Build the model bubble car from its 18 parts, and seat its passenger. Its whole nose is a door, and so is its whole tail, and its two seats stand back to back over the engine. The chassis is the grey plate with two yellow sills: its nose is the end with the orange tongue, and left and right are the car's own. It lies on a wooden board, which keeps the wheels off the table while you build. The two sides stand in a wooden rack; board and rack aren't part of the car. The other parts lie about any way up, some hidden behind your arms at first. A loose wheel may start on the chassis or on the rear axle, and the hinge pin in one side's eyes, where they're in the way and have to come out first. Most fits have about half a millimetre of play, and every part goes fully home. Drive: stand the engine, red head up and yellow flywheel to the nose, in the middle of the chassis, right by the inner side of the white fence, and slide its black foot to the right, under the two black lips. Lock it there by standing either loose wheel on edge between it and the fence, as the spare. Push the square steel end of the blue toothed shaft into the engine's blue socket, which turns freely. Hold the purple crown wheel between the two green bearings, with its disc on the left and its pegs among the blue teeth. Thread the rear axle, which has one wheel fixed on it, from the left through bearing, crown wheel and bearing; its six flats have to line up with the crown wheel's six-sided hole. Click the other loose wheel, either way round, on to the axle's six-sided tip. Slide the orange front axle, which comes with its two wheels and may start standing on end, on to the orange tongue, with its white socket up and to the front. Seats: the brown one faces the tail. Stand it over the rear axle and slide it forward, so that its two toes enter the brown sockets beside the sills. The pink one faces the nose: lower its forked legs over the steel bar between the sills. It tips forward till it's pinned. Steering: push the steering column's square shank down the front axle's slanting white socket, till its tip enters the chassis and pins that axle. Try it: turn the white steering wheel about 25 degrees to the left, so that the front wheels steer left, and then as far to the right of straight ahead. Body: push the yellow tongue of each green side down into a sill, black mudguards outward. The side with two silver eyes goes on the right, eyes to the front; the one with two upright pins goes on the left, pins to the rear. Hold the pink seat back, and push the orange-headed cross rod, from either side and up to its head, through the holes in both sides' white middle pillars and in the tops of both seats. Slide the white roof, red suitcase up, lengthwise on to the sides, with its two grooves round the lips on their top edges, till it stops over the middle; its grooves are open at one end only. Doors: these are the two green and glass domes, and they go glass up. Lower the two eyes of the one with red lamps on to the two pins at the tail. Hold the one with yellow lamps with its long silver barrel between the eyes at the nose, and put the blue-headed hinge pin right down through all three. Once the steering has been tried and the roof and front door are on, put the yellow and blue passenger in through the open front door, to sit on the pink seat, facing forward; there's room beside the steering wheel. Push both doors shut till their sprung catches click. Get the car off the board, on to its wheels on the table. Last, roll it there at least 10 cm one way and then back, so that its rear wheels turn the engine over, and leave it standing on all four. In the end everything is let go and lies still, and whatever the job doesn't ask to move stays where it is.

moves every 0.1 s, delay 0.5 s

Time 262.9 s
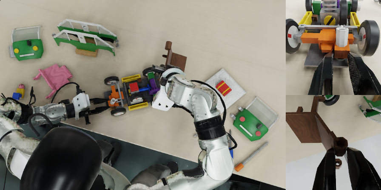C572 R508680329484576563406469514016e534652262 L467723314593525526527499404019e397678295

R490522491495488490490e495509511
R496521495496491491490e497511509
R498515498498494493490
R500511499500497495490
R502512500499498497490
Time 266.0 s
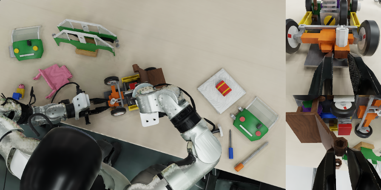C572 R493696319488588547403500476016e530657270 L467723314593525526527499404019e397678295

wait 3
R500503500
R500506500
R500505500
R500505500
R499507500
R499506499
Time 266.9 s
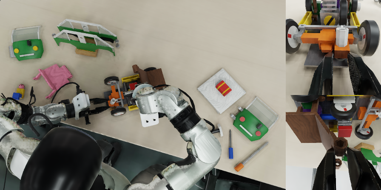C572 R493697319488587547403500476016e530658270 L467723314593525526527499404019e397678295

R500502500
hold
hold
hold
R500501500
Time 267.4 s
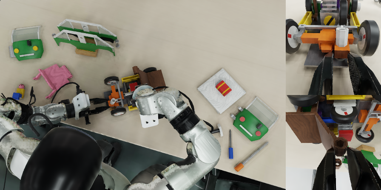C572 R493700319488587547403500476016e530660270 L467723314593525526527499404019e397678295

hold
R499501500
R499501499
R497501499
R495501499
R494501498
R493502497
R493502497
R493501497
R492501497
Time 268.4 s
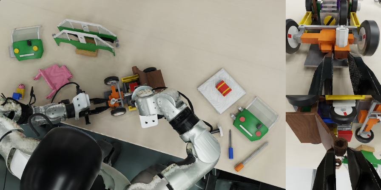C572 R493700319489587548403500476016e530660270 L467723314593525526527499404019e397678295

R492501497
R493500498
R494500498
R494500498
R494500498
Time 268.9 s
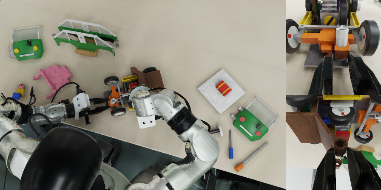C572 R491701319490587548403501477016e529660270 L467723314593525526527499404019e397678295

R494500498
R497501499
hold
hold
hold
